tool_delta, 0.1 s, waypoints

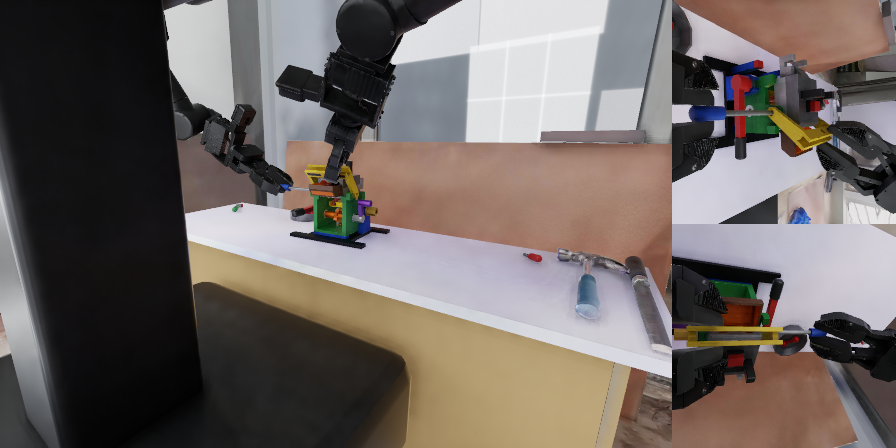R 2 68 736, -14 62 77, 37 -69 63, 21. L -133 127 870, 76 50 -41, -51 7 -86, 16. Camera 231, 0 25 97, 100 0 0

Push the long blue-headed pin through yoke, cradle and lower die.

R501500500500498500479 L503500505500500500484
